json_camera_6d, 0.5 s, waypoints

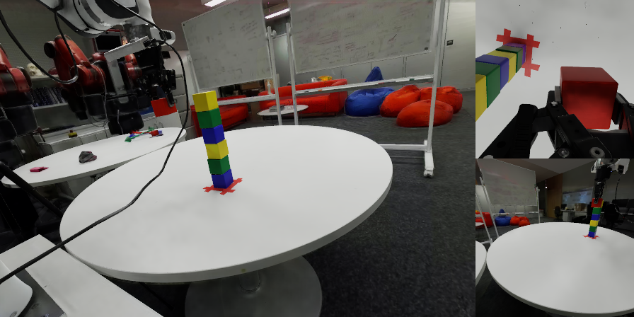R -230 -168 720, 20 92 33, -90 4 43, 50. Camera 319, -17 -93 -32
{"arm": {"position": [-0.230, -0.168, 0.720], "rotation": [-0.386, 0.381, -0.840, -0.901, 0.042, 0.432], "gripper": 0.050}}

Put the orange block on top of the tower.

{"arm": {"position": [-0.123, -0.252, 0.653], "rotation": [-0.492, 0.363, -0.792, -0.854, -0.024, 0.519], "gripper": 0.010}}
